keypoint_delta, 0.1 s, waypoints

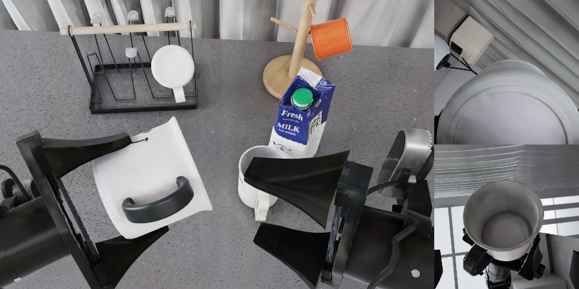R 42 319 138, -89 17 43, 13 98 -13, 99. L -75 336 166, 86 5 51, -29 -77 57, 88. Camera 683, 0 85 53, 100 0 0

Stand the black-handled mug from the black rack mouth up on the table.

R479500517498496498499504496 L500500500515532473490469519
